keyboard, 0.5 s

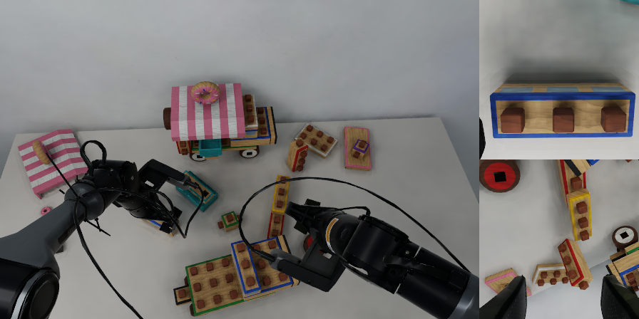R 134 584 248, -7 84 53, -91 -28 32, 45. L -189 741 330, 10 99 14, 88 -2 -48, 99. Camera 800, 0 84 54, 100 0 0

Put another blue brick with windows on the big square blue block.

L> f7 w2 i2 l1
